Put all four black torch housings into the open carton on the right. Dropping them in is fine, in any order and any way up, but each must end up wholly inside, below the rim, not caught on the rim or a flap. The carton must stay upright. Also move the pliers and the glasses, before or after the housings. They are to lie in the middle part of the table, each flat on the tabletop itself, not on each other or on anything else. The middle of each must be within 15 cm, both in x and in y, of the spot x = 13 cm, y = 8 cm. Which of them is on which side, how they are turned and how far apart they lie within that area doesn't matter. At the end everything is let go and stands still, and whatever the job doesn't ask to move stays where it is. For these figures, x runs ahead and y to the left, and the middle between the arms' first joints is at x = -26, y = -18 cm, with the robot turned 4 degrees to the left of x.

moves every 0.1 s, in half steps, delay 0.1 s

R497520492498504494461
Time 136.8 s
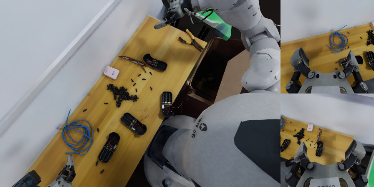C571 R514622377422559519525502597127e625631360 L424645234445559560572497569126e507651153

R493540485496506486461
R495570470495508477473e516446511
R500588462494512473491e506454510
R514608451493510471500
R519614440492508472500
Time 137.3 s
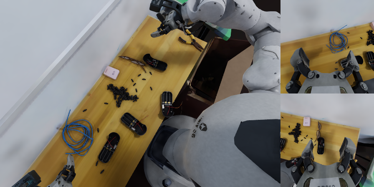C571 R514640370435573522534502594089e626626361 L424645234445559560572497569126e507651153

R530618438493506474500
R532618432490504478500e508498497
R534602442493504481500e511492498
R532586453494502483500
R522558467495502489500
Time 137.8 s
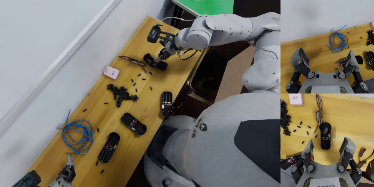C571 R521665356451585520539501592089e627626361 L424645234445559560572497569126e507651153

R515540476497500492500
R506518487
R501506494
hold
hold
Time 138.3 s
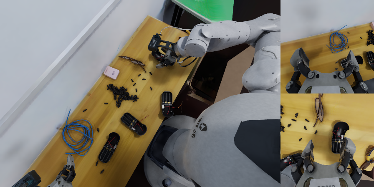C571 R523670354454587519540501592089e628624360 L424645234445559560572497569126e507651153

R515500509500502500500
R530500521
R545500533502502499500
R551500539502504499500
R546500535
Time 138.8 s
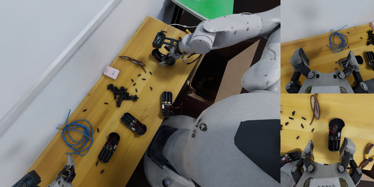C571 R530670358453586519541503591089e635610359 L424645234445559560572497569126e507651153

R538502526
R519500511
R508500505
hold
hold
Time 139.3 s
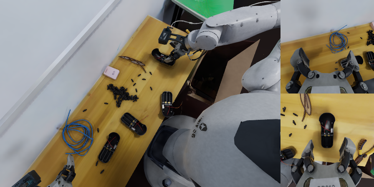C571 R534670362454587520542501591089e638598356 L424645234445559560572497569126e507651153

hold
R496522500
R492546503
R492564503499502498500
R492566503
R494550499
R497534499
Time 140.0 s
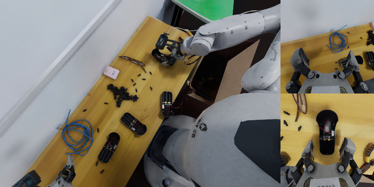C571 R532682362454587521542501591089e636605358 L424645234445559560572497569126e507651153

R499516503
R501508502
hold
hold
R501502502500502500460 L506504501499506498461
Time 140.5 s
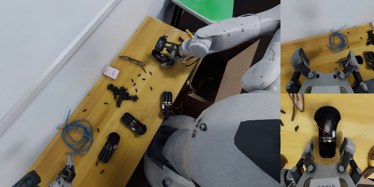C571 R532684362454587521542501591089e635608359 L424645234445559560572497569126e507650152

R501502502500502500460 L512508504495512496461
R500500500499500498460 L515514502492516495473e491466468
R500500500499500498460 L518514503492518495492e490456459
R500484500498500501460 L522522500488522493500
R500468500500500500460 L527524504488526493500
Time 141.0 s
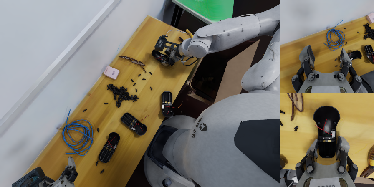C571 R532684362455587520543502590058e636606358 L429647235458564564582497557088e505644147

R501432502503500501460 L529524505487528494500e483454470
R500406500 L533526507484532494500e478440466
R538404504495516489490 L534530505482534495500
R575414499489530476490 L534530505482534495500
R600444498484538472490 L535528506483534496500e470442483
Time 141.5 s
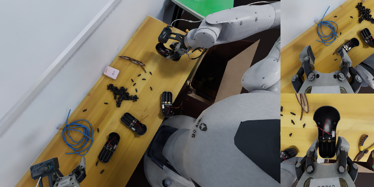C571 R541666361467592519553502585058e640596354 L438654237480574564595498532088e499634143

R611474496479542471490 L535528506483534496500e469434484
R620496495476548470490 L535530503482534497500
R618500496476550473490 L535528506483534499500
R615508495474552478490e534444438 L536526508481534500500e469466510
R614514496476556485490e531446433 L536526508482534502500e467466512
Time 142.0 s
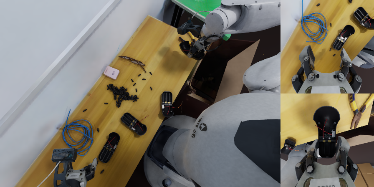C571 R570664358495600504583502555058e648583343 L447660239500583555600498502088e492625143

R612522497480558487490 L535528506482534502500
R606528494480560491490 L536528508482536502500
R603542494482562495490 L535524513486534504500e473494524
R604552495483562496490e519476445 L534522512486532504500e475486521
R598576501485554498490e507480470 L529520505486528504500
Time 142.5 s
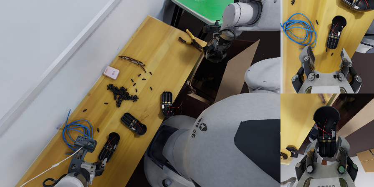C571 R596673357498599488600502505058e655577330 L456667240512591540596500472088e486622148

R599594510489544498490 L527518509490526504500
R573594510490526499490 L521514508493520504500
R548586512493512500490 L519512507495516503500e485480507
R525562510e488516534 L515508505495514503500e485470502
R519542507e487506525 L511508498492510503500
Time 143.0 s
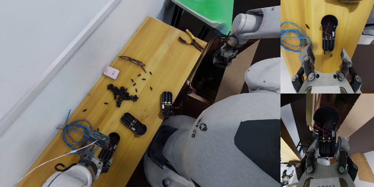C571 R612694361496598483599502484058e655578330 L461671242516594532590500456088e483621151

R508518502 L504504500497506502500
R502506499
hold
hold
R497498499500500500540 L503522505
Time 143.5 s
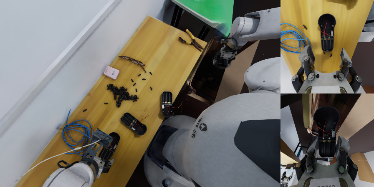C571 R613697361496598483599501484058e654579332 L461671242515594530589500454088e482620152

R497498499500500500540 L504546510
R491476494500500500534 L508562509
R482454487500500500515 L509564506e500508504
R470422483 L508550505e497494502
R462398477 L502534499
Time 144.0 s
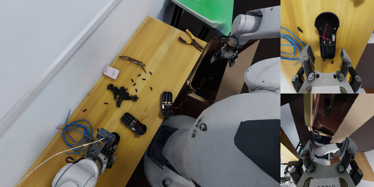C571 R610688358497598482599500483095e654575329 L462684244516594530589500453088e482623153

R466414484e483442459 L499514498
R476440492e476448473 L500504500
R495474496 L501502502
R499492498 Le497490499
Le497490499
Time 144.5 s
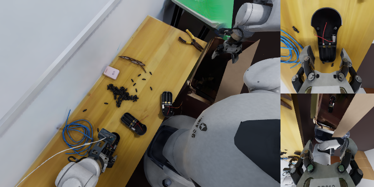C571 R605675356496598483599501484095e652567322 L462685245516594530589500454088e482623153

L498500497
hold
hold
hold
hold
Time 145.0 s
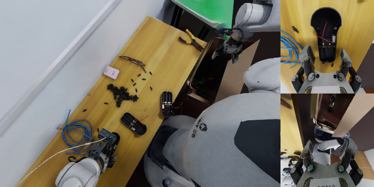C571 R605675356496598483599501484095e652567322 L462685244516594530589500454088e481622153

hold
hold
R497498502503490501500 L500500500500500500460
R492498503503478501500 L500500500500500500460
R484498505504464500500 L500498500500500500460
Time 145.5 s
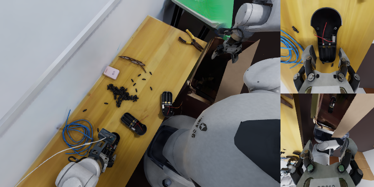C571 R605675356497599484600501491095e651566323 L462685244515594530589500454057e481621153

R478500507507452500500e475484521 L500498500500500500460
R473498506508444502500e474484519 L500490500500500500460
R474498504507438500500 L500484500500500500460e493478497
R471496507508436502500 L498478501e492472498
R468498506509436504500 L499474498
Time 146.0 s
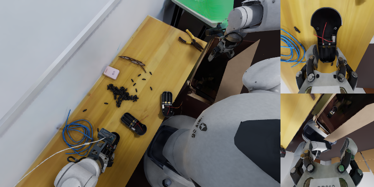C571 R598674359502600492591501541095e646563326 L462683244516594530589500454057e481619152

R467496504509438506500 L500462500
R468496502507438507500 L498454501
R465494501507438507500 L499446506
R462494500508438509500 L498442508503500501490
R458492498508438512500 L506442525506502498490
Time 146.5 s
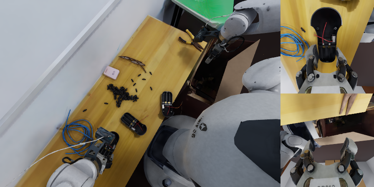C571 R590673360498600501554501584095e646563328 L463672245517594530589499454057e479615153

R456490497506438513500 L512444537510504496490e485476514
R452488495502438515500e519524507 L524460556513506494490e482486521
R449486495504438517500e521528510 L527478561515506493490
R442484494503440519500 L532490565516506492490
R440482491501440521500 L532492565516506492490
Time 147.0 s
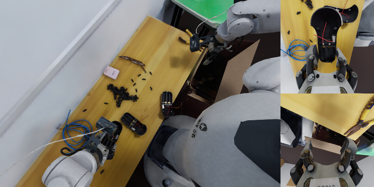C571 R578670358484599499500501600095e648568330 L469663258523589540587500450057e475614158

R432476486498442523500 L533494567515508490490
R427472482495442525500 L533494567514508489490
R412466473491444527500 L532494565515506490490
R401460464488446529500 L532494565515506490490
R389452452484454531500 L533494567514506489490
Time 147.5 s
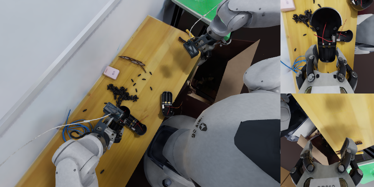C571 R558663351468592479449502586095e648580340 L477662274533581550584500445057e473620167

R382448445482462531500 L533494567514506489490
R382446438479472530500 L533494567514506489490
R383446435478480528500 L533494567516506488490
R405456447481486522500 L529494560515506490490
R425464457484490520500 L526496552512506492490
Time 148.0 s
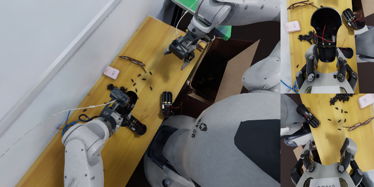C571 R531651336456578455430502571095e636603356 L485660291542570557581500441057e471627178

R434466464485492517500 L525496546509506492490
R435464461485492517500 L524496544509504492490
R407454440479490523500e399594510 L516498532507502493490
R392458431478488521500e388560510 L513496525506502494490
R398488423482488516500 L507496519505502497490
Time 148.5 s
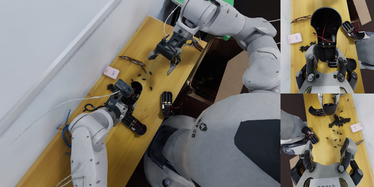C571 R511643323449562440424501565095e617635361 L489660300548564561579499439057e472631185

R413512423488492510500 L509498518505504497490e496494512
R438528433493496504500 L506500510e494490506
R453532445e457520489
R469528463e476506496
R481524474
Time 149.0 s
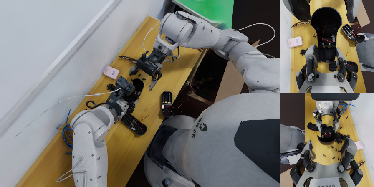C571 R496648308448556436422500563095e600645359 L491659302550561561578500437057e471630187

R491510489
R495504496
hold
hold
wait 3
R500500500500500500460
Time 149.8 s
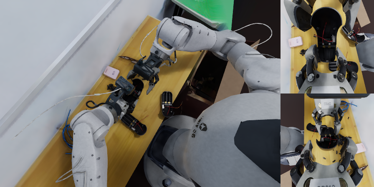C571 R495649307448556435422500563095e598646358 L491659302550561561578500437057e471630187

R499500498500500500460
R499500498500500500460
R500500500500500500460
R500500500500500500460
R500500500500500500460
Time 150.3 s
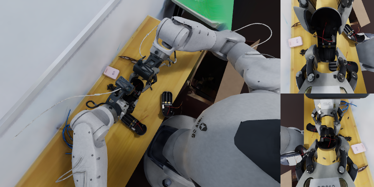C571 R494649307448556436422500563057e598646358 L491659302550561561578500437057e471630187

R500500500500500500460 L498498501500498500532
L498498501500498500532
R511496514 L493492493500500500527
R522494527 L489484486500500500508
R543492553503504498490 L479476475
